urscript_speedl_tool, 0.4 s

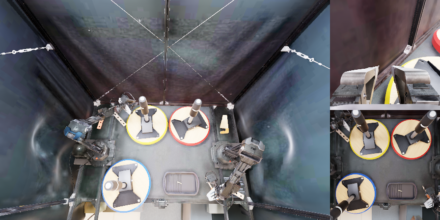R 369 1224 -45, 2 100 -1, -90 1 -43, 18. L -211 1102 596, 69 41 59, 65 0 -76, 19. Camera 1240, 2 90 43, 100 -2 0

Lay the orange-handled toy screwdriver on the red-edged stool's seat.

speedl(in_tool([0.003, -0.001, -0.038, 0.00, 0.00, 0.00]), a=5) # right
rq_move(255) # right
speedl(in_tool([0.000, 0.000, 0.000, 0.00, 0.00, 0.00]), a=5) # left
rq_move(177) # left
